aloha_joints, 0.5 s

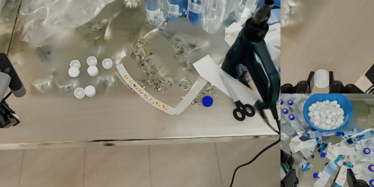R joints -6 -62 -5 -159 0 124 -9, 354 -440 388, 47 -1 -88, 0 -100 1, 89. L joints -2 -6 10 -173 8 168 58, 301 419 24, 0 0 -100, -84 -54 0, 29. Camera -17 8 700, 47 7 -88, -3 -99 -10
[-0.026, -0.103, 0.178, -3.021, 0.144, 2.924, 1.007, 0.33, -0.100, -1.087, -0.083, -2.770, -0.007, 2.167, -0.162, 0.99]

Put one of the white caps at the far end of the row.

[-0.043, -0.075, 0.187, -2.999, 0.130, 2.918, 0.992, 0.00, -0.100, -1.087, -0.083, -2.770, -0.007, 2.167, -0.162, 0.99]
